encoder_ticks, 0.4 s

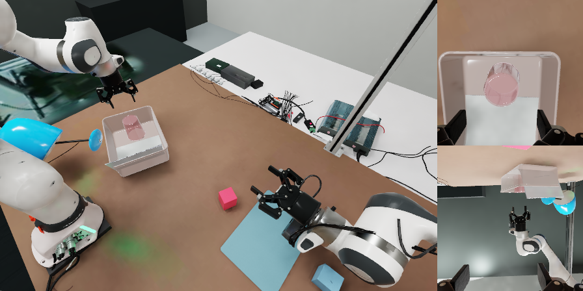R joints -14 72 74 -102 86 157 18, 461 119 256, -3 100 3, -100 -3 1, 88. L joints 18 -10 16 -145 0 137 -35, 379 779 199, 3 -1 -100, 94 -34 3, 88. Camera 155 -2 772, 46 43 -77, 69 -72 0
1884,2873,2891,887,3029,3839,2257,88,2251,1936,2235,396,2049,3603,1644,88

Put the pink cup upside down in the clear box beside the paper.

1884,2873,2891,887,3029,3839,2257,88,2255,1930,2230,407,2084,3571,1602,88
